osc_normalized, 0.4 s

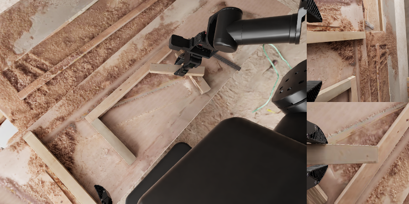R 377 -396 74, 30 22 -93, 62 -79 2, 41. L 269 231 191, 81 -12 -57, -15 -99 -1, 105. Camera 139 22 940, 23 -24 -94, -73 -69 0

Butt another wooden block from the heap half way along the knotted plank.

[-0.086, 0.535, -0.029, 0.002, 0.004, -0.577, 0.54, 0.000, 0.000, 0.000, 0.000, 0.000, 0.000, -1.00]
